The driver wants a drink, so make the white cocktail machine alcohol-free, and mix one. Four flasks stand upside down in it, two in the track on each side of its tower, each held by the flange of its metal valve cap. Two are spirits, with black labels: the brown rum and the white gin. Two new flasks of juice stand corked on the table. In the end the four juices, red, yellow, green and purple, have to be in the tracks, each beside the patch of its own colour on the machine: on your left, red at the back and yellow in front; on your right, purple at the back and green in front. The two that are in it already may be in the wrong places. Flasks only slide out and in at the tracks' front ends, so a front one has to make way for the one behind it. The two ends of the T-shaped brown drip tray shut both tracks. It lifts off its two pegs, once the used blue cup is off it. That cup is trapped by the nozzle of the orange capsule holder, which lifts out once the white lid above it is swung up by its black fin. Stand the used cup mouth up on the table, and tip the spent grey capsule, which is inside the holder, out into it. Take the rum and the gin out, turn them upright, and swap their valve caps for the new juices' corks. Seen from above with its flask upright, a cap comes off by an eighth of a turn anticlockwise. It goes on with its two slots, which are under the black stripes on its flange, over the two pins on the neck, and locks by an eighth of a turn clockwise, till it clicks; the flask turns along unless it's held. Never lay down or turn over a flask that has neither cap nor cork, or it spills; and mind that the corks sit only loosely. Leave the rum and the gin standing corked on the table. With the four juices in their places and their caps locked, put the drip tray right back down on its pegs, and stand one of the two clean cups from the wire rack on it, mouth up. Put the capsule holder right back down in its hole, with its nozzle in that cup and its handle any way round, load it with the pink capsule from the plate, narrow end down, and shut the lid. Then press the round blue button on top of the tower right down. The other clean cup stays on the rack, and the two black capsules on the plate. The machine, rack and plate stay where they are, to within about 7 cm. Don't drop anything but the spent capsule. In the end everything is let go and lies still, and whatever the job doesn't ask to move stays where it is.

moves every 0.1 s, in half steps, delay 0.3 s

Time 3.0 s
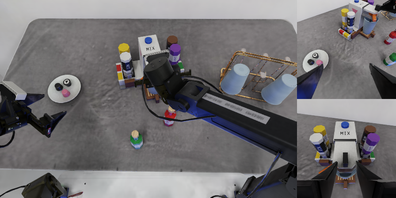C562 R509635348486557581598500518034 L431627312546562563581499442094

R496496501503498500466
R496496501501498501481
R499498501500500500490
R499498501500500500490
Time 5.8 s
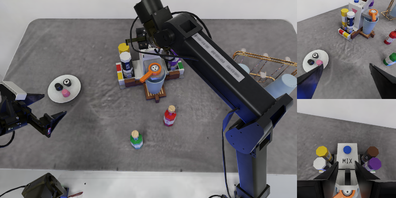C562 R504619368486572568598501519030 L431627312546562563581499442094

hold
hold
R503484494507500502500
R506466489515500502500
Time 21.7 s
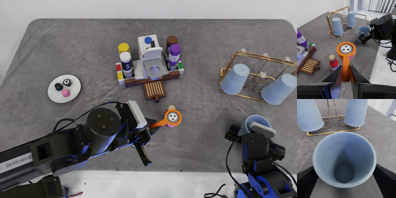C562 R593667302543556571587497450093 L508623294577551538545499411014

R503492503
R501496501
hold
R493478490
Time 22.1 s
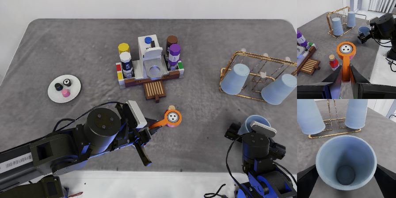C562 R593665303542554573587499450094 L508623294577551538545499411014

R488458478
R487450468
R490454463493502498500
R498456480493484498500
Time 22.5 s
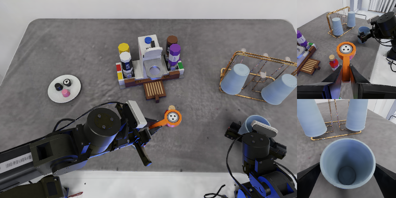C562 R592661303542553574587501450094 L508623294577551538545499411014

R504458502493466498500
R497450530490430498500 L529498508500502500490
R488436552490402495500 L557494518500506500490
R475426564495382494500 L591500516500510500490
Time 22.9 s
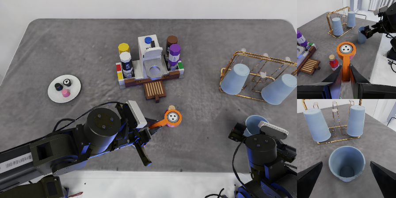C562 R591651299538554575589502454094 L508623294577551538545499411014

R472424564499378496500 L613506510501514501490
R477436549500396497500 L621518492500514500490
R479448536500412497500 L620526476500512500490
R478462520499434499500 L619532472500508500490
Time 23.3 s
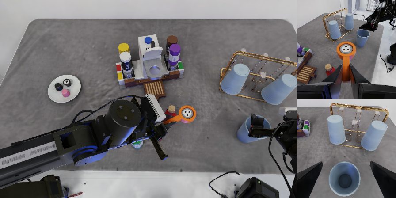C562 R594638308498561580600501502094 L521622297578551535541499409014

R481474512500452503500 L615532477501506499490
R482486501501474504500 L618526494500504497490
R483494497503488506500 L620518509500504497490
R486496497501494507500 L607510524
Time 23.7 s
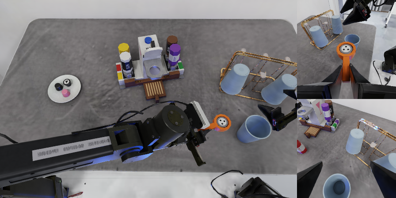C562 R593628316463563568587499549094 L545627292581552528532500405014

R489496500501496507500 L591508527500502500490
R490496498501496507500 L564510522
R493498498503498506500 L543514517
R496500498 L521514508
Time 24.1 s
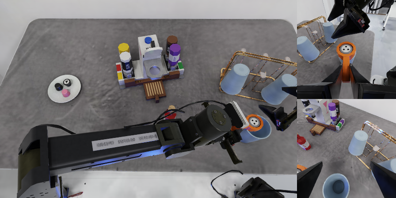C562 R592628316458563565583498555094 L567629294583549526530499405014

L507516502
L501516501
L501516501
L500514500
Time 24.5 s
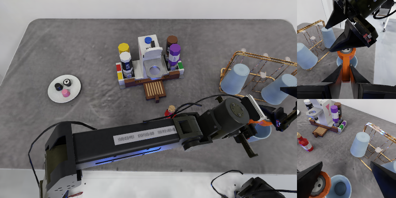C562 R591627316456562565583500556094 L575628297583549526530499405014

L500506500
hold
hold
hold
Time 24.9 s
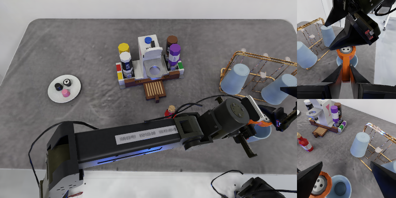C562 R591627316456561565583500556094 L575630297583550525530499405014

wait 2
L522512506500502500490
L545524513
L536530516523512504490
L518526516544522506490
L509512522571534505490
L505514526589540508490
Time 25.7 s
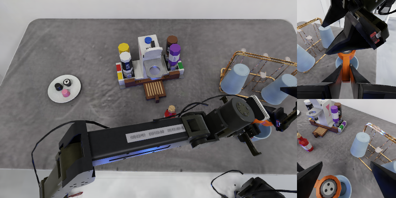C562 R591627316456561565583500556094 L580634299583550525528501404014

L503512527600542511490
L505508526603542511490
L506502521606540511490
L506500519606538511490
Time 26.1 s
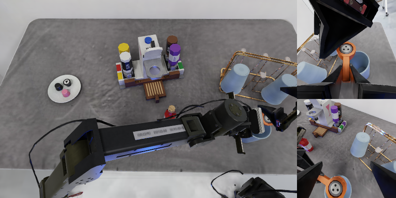C562 R591627316456561565583500556094 L581638302585545527510537407014

L509498513607534512490
L510496510607530512490
L508496503607526512490
L508496500608524514490
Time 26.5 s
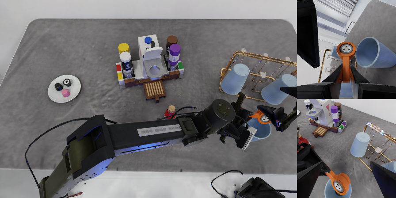C562 R591627316456561565583500556094 L582640307590531529483589458014

L509496495608520514490
L507496490608518514490
L508496482603512514490
L508498476597510514490
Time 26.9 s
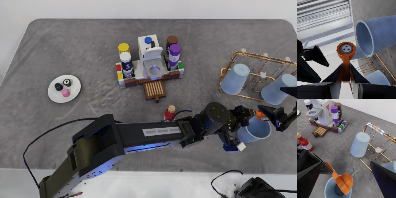C562 R591627316456561565583500556094 L583640309594519530473593526014

L506498480575506510490
L503502489556502508490
L500502497531500504490
L499504499513500502490
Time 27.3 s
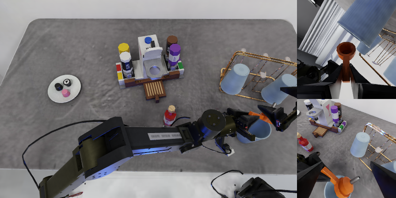C562 R591627316456561565583500556094 L585640305596507529473557577014

L499504499
L499504499
L499506499
L499504499
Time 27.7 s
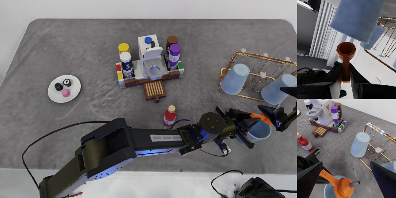C562 R591627316456561565583500556094 L585639305596503528473541587014

L500502500
hold
hold
hold
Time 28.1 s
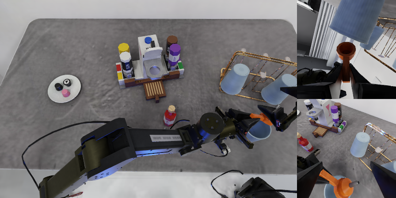C562 R591627316456561565583500556094 L585640305596504528473541587014

L497494506473496498490
L495486513448496494490
L485476519428492490490
L476466525423488487490
L444476530417480487490
L417492534413472488490
L399494542409462484490
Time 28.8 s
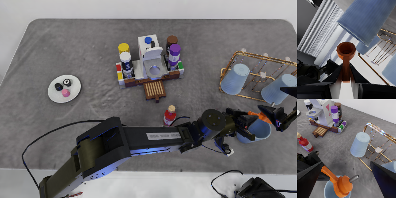C562 R591627316456561565583500556094 L583639307595511530471566569014

L395492543407458480490
R473514500500494500495 L394486541409454475490
R445528499500488500495 L394484541409452473490
R416544501500484500487 L394482541411450468490
